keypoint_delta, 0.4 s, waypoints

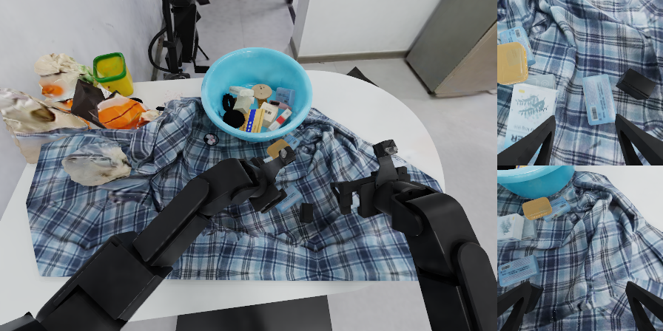R 237 443 214, -19 71 68, 96 0 27, 99. L 65 495 225, 55 79 28, 48 -2 -88, 63. Base. Camera 568, 0 87 50, 100 0 0

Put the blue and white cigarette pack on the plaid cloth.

R500500501500499498500501498 L401501536528473479552458512 B500500500
